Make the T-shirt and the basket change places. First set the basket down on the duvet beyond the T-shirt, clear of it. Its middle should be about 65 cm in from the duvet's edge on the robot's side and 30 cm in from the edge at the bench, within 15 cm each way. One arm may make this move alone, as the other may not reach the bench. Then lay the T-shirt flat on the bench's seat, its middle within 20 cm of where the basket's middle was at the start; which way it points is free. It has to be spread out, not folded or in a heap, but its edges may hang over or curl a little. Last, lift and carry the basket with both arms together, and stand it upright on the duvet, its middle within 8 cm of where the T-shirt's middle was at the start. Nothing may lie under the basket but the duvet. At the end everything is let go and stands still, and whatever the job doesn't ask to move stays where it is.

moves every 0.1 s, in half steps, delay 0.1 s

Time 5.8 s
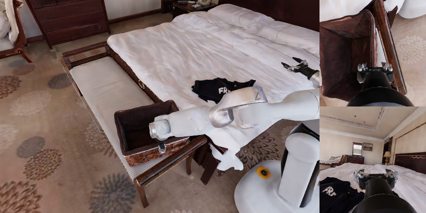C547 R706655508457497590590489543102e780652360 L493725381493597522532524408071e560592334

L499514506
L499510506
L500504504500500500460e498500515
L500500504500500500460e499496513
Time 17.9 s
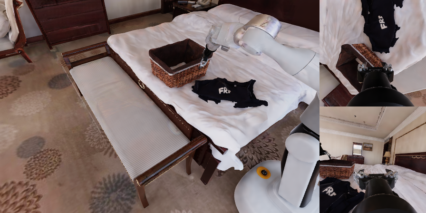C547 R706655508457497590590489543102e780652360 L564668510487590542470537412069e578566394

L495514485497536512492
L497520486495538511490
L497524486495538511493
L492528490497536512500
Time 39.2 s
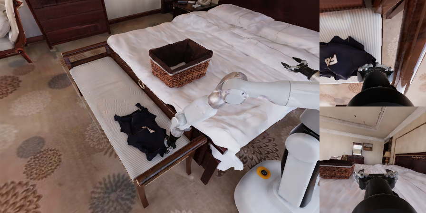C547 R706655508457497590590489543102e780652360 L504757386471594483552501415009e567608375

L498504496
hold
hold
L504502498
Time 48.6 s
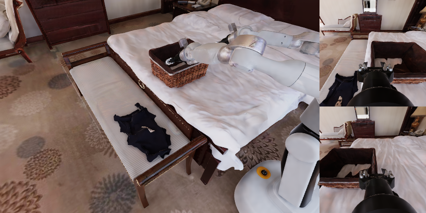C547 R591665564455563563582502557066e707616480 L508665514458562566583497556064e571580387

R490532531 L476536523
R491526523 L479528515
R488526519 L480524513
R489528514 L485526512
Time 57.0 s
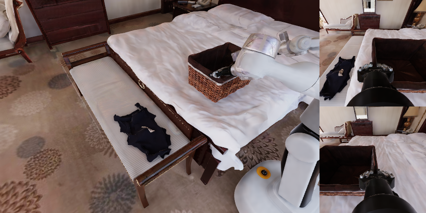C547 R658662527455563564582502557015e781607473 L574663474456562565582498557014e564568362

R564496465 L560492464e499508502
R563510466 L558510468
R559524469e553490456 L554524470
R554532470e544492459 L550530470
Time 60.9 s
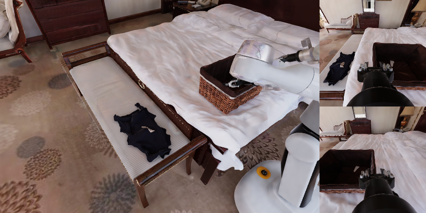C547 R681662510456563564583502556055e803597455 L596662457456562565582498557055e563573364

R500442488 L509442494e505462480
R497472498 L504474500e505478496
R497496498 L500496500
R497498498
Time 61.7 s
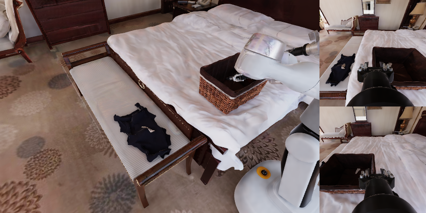C547 R682652509455562564583502556055e805593453 L597652456456561566582498557055e564567360

hold
hold
hold
hold
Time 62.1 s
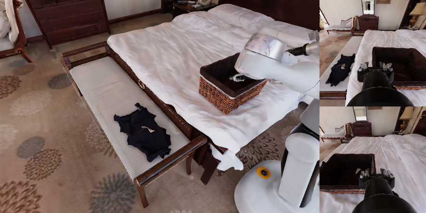C547 R682652509455562564583502556055e805593453 L597652456456561566582498557055e564566360

hold
hold
hold
hold
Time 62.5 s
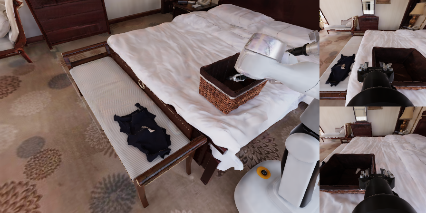C547 R682652509455562564583502556055e805593453 L597652456456561566582498557055e564566360

done
